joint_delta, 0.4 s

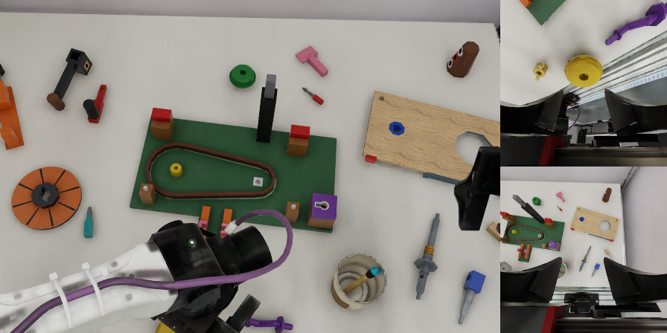R joints 0 51 75 -58 0 0, 239 -307 306, 83 0 -56, 0 -100 0, 91. L joints -62 92 68 -66 -1 -25, 105 84 88, 0 0 -100, -59 -80 0, 91. Camera -12 22 863, 44 -4 -90, -1 -100 4

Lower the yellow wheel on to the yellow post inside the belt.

L515503467535500420501
